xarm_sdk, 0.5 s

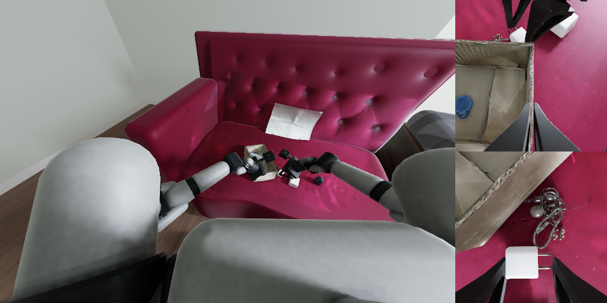R 503 -234 27, 31 40 -86, 80 -60 1, 43. L 455 -112 76, 17 -69 -71, -97 -23 0, 3. Base. Camera 65 62 634, 69 1 -72, 2 -100 0
right.set_servo_cartesian([502.6, -234.0, 26.9, 179.2, -30.5, 53.5])
right.set_gripper_position(402)
left.set_servo_cartesian([454.9, -112.1, 76.0, -179.7, -45.0, -76.6])
left.set_gripper_position(32)
base.move(0.0, 0.0, 0.0)

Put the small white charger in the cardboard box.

right.set_servo_cartesian([505.3, -230.4, 83.3, 179.0, -31.0, 54.2])
right.set_gripper_position(0)
left.set_servo_cartesian([453.9, -110.3, 73.8, -180.1, -44.6, -76.2])
left.set_gripper_position(0)
